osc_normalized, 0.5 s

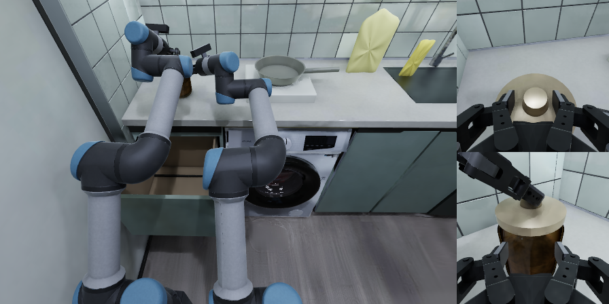R 871 169 988, 57 72 -40, 78 -62 0, 60. L 919 247 1035, 77 -14 -62, -18 -98 0, 50. Camera -126 -66 1496, 68 4 -73, 4 -100 -2

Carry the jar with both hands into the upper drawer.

[0.022, 0.022, -0.005, 0.000, 0.000, 0.000, -0.41, 0.000, 0.000, -0.006, 0.000, 0.000, 0.000, -0.18]
